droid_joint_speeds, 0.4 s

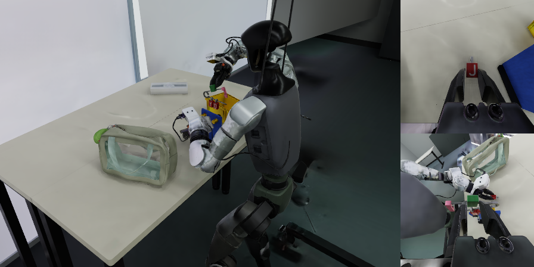R joints -81 -74 52 3 76 47 70, 256 -68 226, -14 88 -45, 91 -7 -42, 20. L joints -33 32 -30 -24 -74 54 49, 307 38 48, 70 -30 -65, -37 -93 3, 19. Camera -434 949 760, 51 -69 -52, -80 -60 0

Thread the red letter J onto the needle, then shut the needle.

[0.00, 0.00, 0.00, 0.00, 0.00, 0.00, 0.00, 0.91, 0.09, 0.48, 0.01, -0.26, 0.26, -0.17, -0.98, 0.92]
